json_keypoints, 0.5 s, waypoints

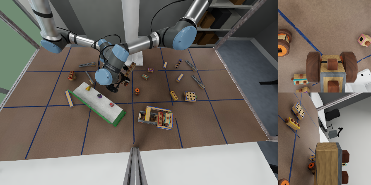R 395 -41 254, 73 65 -22, 36 -9 93, 58. L 451 -62 231, -55 23 -80, -55 -83 14, 32. Camera 857 1 809, -41 7 -91, 6 100 5
{"right": {"points": [307.6, -119.5, 280.8, 380.5, -37.9, 218.0, 408.8, -44.7, 289.9]}, "left": {"points": [517.8, -89.7, 326.5, 436.9, -83.3, 234.3, 465.5, -40.3, 227.0]}}

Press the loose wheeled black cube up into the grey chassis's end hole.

{"right": {"points": [320.6, -106.8, 274.9, 393.5, -25.5, 211.7, 421.9, -32.1, 283.6]}, "left": {"points": [517.7, -89.8, 326.5, 445.7, -70.1, 232.1, 456.6, -53.6, 229.3]}}
